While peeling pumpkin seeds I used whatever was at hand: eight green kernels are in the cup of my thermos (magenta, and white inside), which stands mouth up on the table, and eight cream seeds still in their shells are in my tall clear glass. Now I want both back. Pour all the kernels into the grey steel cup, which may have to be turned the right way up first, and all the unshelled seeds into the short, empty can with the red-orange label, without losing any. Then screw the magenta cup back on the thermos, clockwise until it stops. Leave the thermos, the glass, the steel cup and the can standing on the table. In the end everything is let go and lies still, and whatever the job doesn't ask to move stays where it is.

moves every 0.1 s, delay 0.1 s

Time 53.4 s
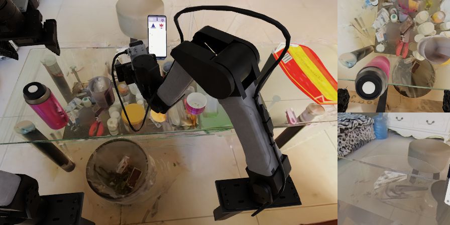C556 R472623392458515590591500542094 L427584348495596527598500518093

R510494490500503500500
R517496477497503499500
R522494465496503497500
R519484470497502499500
R520481472495502499500
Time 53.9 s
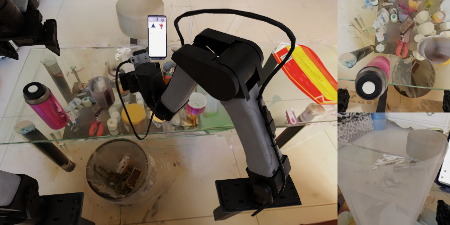C556 R476627384459521589591499542094 L427584348495596527598500518093

R525490471491501496500
R528501470488501494500
R531508470485501492500
R535512470482502491500
R537515470481502490500
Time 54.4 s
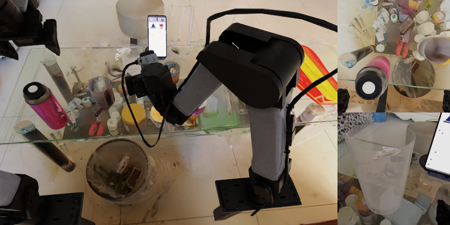C556 R485624375461532586591500541094 L427584348495596527598500518093

R540514470480502490500
R544516469480502490500
R547518466479502490500
R541518473482502491500
R541517473482502491500
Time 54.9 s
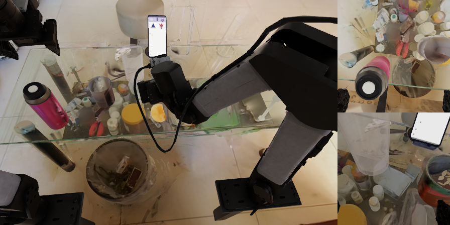C556 R497624366467549580592500539094 L427584348495596527598500518093

R544518470481502491500
R550517465480503491500
R543515469483503492500
R543516466482503492500
R546518463481503491500
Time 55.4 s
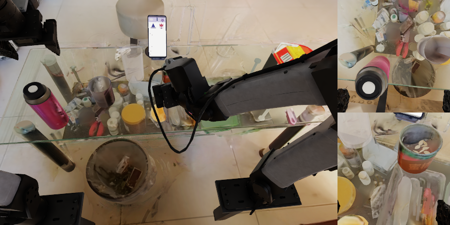C556 R509625358472563573593500536094 L427584348495596527598500518093

R550517461480503491500
R541516466483503493500
R538517467484502493500
R535517468485502493500
R535514470486502494500
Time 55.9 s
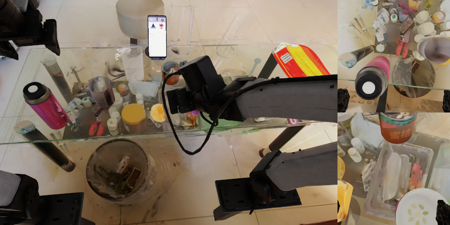C556 R520626351478573565595500532094 L427584348495596527598500518093

R531511473488502495500
R528512474489501495500
R524513476490501495500
R523507483493502497500
R523501490497504498500
